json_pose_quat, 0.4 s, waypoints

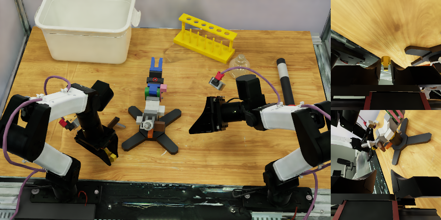R 174 -69 119, 13 93 -34, 62 -34 -71, 42. L 113 189 48, -5 -12 -99, 83 -56 3, 27. Camera -668 0 1199, 64 2 -77, 3 -100 0
{"right": {"position": [0.174, -0.069, 0.119], "rotation": [0.522, -0.784, -0.235, -0.239], "gripper": 0.042}, "left": {"position": [0.113, 0.189, 0.048], "rotation": [0.043, 0.882, 0.467, -0.051], "gripper": 0.027}}

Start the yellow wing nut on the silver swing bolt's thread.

{"right": {"position": [0.174, -0.068, 0.120], "rotation": [0.522, -0.784, -0.236, -0.240], "gripper": 0.043}, "left": {"position": [0.117, 0.118, 0.184], "rotation": [0.082, 0.939, 0.317, 0.106], "gripper": 0.000}}
